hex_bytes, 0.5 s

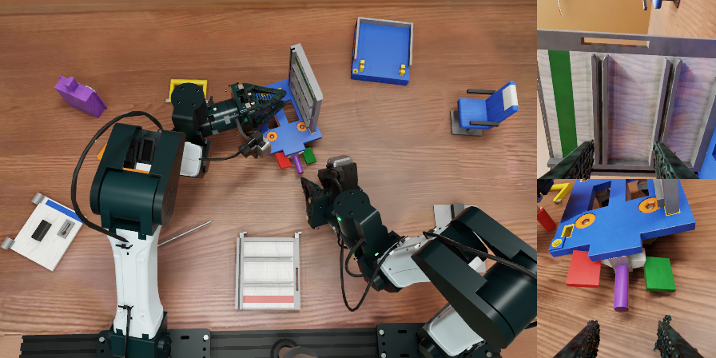R 90 850 289, -41 48 77, 91 26 32, 31. L 23 780 432, 94 2 33, -1 100 -4, 31. Camera 899, 0 95 33, 100 0 0

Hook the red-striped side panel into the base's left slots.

8067FB806800800800A638047F67FE7FF8097F8A5B
